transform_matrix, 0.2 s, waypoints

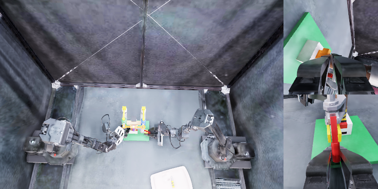R 100 -34 23, 2 97 -22, 100 -3 -5, 4. L 119 64 73, 69 -55 -47, 37 -29 88, 0. Camera -214 17 1256, 43 -1 -90, 2 -100 3
right matrix: 0.052 0.998 0.021 0.100 0.221 -0.032 0.975 -0.034 0.974 -0.046 -0.222 0.023; gripper: 0.004
left matrix: 0.626 0.372 0.685 0.119 0.780 -0.292 -0.554 0.064 -0.006 0.881 -0.473 0.073; gripper: 0.000

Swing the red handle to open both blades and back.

right matrix: 0.047 0.999 0.019 0.097 0.214 -0.028 0.976 -0.029 0.976 -0.042 -0.215 0.023; gripper: 0.000
left matrix: 0.637 0.374 0.673 0.117 0.771 -0.315 -0.554 0.067 0.005 0.872 -0.489 0.065
